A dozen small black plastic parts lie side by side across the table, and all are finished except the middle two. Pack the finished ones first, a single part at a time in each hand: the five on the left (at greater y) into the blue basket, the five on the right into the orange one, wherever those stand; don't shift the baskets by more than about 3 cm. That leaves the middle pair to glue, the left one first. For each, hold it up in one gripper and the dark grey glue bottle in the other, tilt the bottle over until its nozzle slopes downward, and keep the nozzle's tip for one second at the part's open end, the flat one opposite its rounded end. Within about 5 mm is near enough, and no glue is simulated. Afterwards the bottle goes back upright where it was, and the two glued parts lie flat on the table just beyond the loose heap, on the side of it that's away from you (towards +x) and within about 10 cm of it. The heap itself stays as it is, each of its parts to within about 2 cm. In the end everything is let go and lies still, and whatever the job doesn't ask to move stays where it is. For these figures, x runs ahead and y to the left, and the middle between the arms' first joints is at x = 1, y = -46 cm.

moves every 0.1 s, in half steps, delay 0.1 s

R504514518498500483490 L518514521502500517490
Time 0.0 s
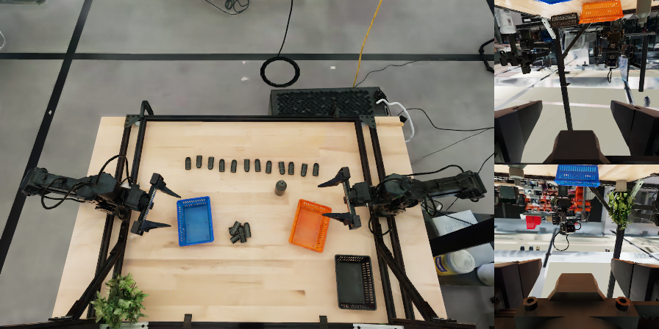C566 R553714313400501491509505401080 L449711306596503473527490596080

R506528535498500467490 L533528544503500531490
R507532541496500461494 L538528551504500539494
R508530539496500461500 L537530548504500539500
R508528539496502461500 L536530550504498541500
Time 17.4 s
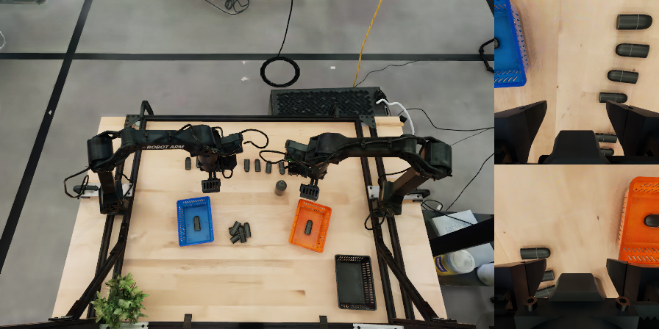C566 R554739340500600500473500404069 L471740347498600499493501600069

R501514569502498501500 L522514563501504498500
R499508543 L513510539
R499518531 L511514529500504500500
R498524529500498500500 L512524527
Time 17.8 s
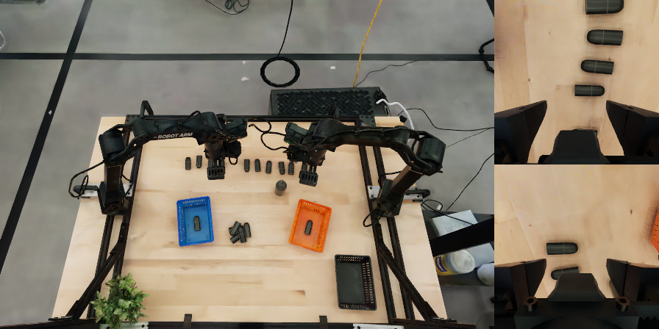C566 R554742351499600500475500403069 L475743358498600499495501600069

R500526532 L511526529
R499518522 L507518520
R500518512 L503516511
R500520504 L502518505
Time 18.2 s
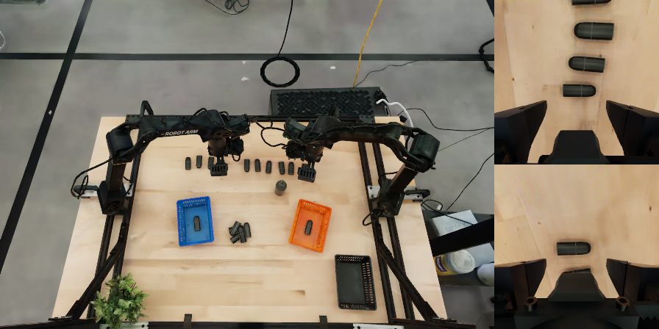C566 R554746356499600500475500403069 L476747362498600498496502600069

R499520502 L502520501
R499516502 L502516501
R502512501 L502512501
R500512500 L499512502
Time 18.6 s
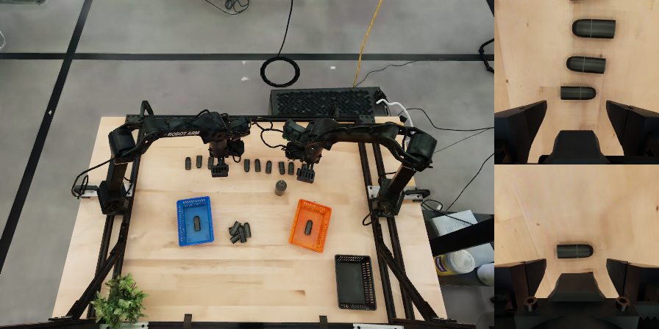C566 R554749356499600500475500403069 L477750362498600498496502600069

R500512500500498500500 L500512500500502500500
R499510502 L500510500
R501510503 L500510500
R500508500 L500506500
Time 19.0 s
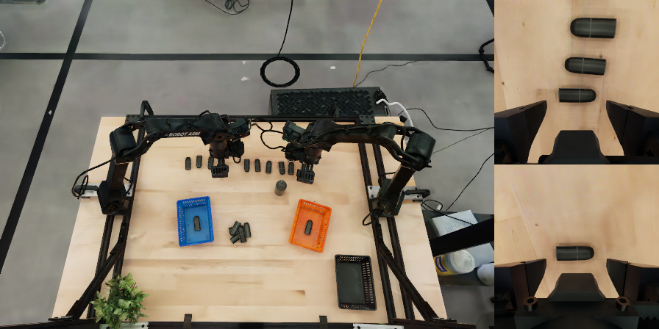C566 R554751356499600500476500403069 L477752363498600498497501600069

hold
hold
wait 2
R499510502 L500510500
R499518502 L500518500
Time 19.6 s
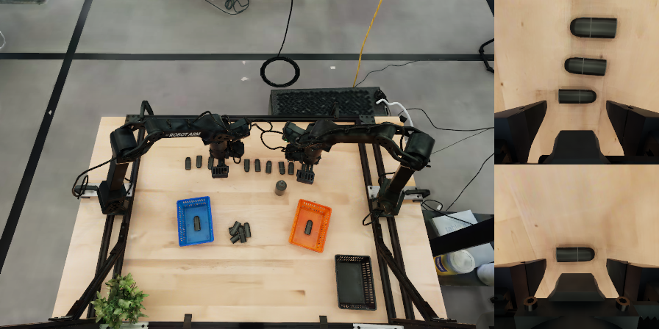C566 R554752356499600500476500403069 L477753363498600498497502600069

R501522503 L500522500
R501518498 L500516500
R501512498 L500514500
R500510500 L500510500
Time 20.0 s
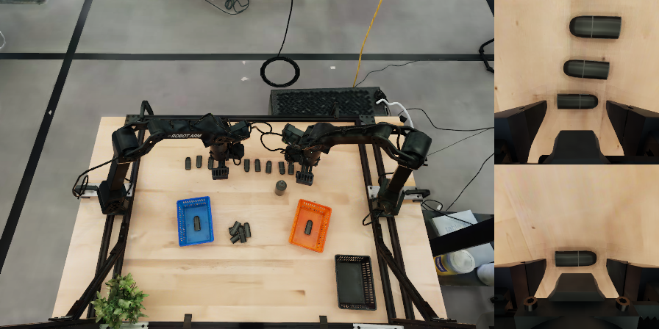C566 R554756356499600500476500403069 L477756363498600498497502600069

R499510502 L501508503
R500510500 L500510500
R500510500 L500510500
R500506500 L503508499
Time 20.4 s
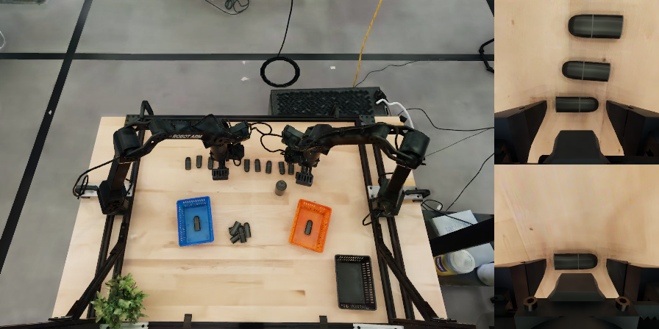C566 R554758356499600500476500403069 L477758363498600498497502600069

L502502501
hold
hold
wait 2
R499500502498500499460 L500498500500500500460
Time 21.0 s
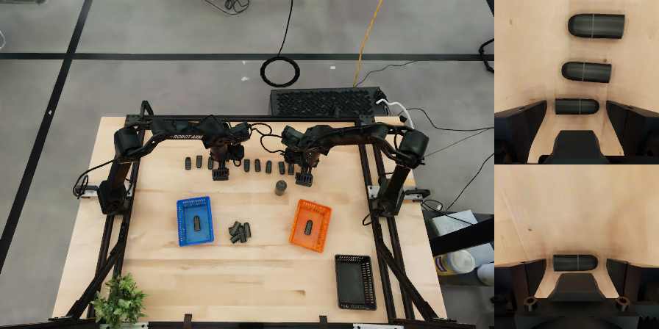C566 R554758356499600500476500403069 L477759363498600498497502600069

R500500500500500500460 L500498500500500500460
R500500500500500500460 L500498500500500500460
R500500500500500500460 L501500498500502500460
R501482498500500500460 L499480497500500500460
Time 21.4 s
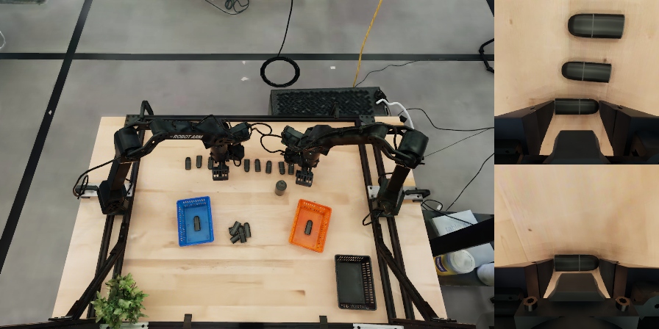C566 R554759356499600500476500403051 L477759363498600498497502600051

R500462496500500500460 L497462496500500500460
R501444469499502497490 L483440465499498502490
R506438444 L469428432500496504490
R508438424498502495490 L463434418499494506490
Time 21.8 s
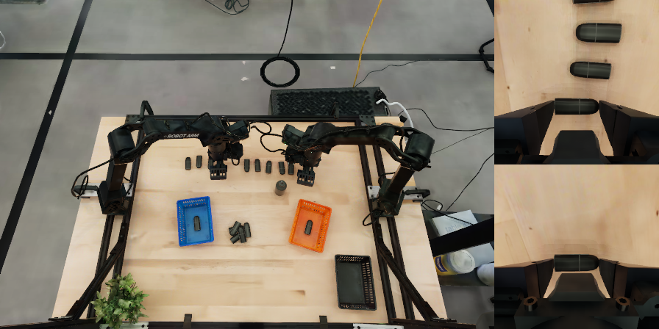C566 R555751352501600499476500403051 L475750359497600498497502600051

R508444420497504494490 L465444423499494506490
R508456424497504494490 L466460433499496506490
R507466430497504496490 L470468435499496506490
R507476433497502496490 L471480436499496506490
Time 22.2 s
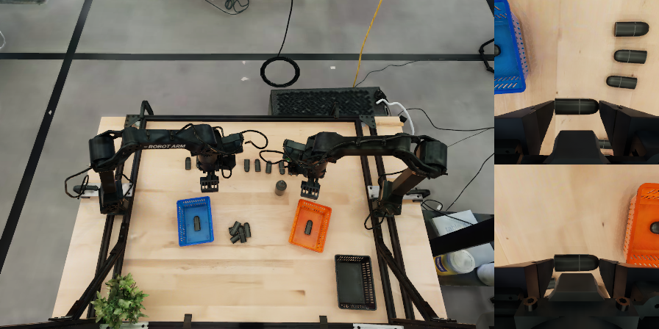C566 R556741338505600499473500404051 L468740344493600498494502600051

R507484430497504496490 L471486436498496503490
R507492433497504496490 L471494433498496503490
R505496437497502496490 L471498433500496504490
R506504439498502495490 L469508432499496506490
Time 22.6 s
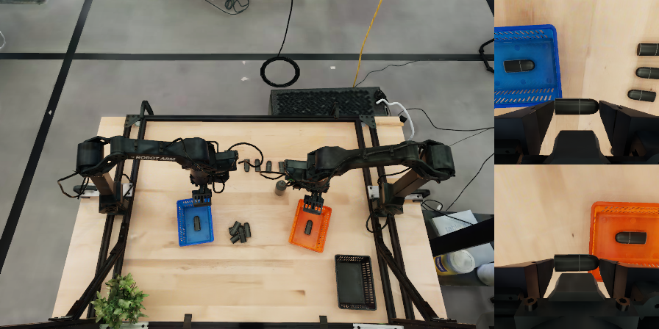C566 R557738324508600498472500404051 L463737332490599498491501600051

R507508438498502495490 L470512435499496506490
R507514438497504494490 L471520436497496505490
R505516441497504496490 L471524436498496503490
R504528443497502496490 L472532439500496504490
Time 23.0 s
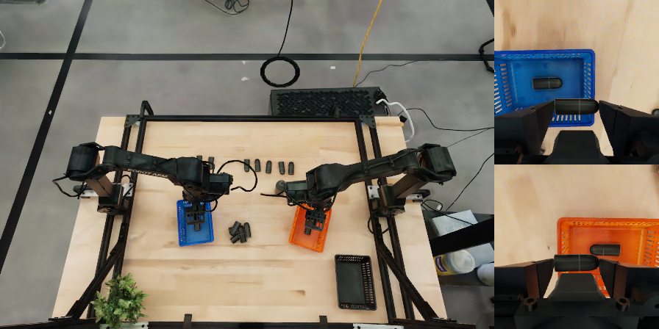C566 R559739313511599497470501404051 L457739319486599497488501599051

R504536440 L475538442
R504524463 L484524466
R503528479498502499490 L490528476499498502490
R500538484 L492536482
